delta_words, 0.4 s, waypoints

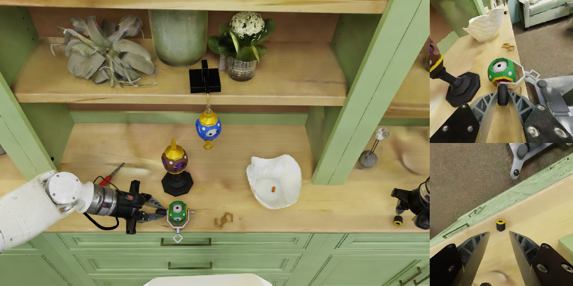R 567 840 460, 8 98 16, -88 0 47, 38. L -141 879 476, 75 63 18, 2 26 -97, 17. Camera 909, 2 76 65, 100 -2 0

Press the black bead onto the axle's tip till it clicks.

R right 3 down 53 away 6 tipaway 0 open 1 L right 0 tipaway 0 close 14
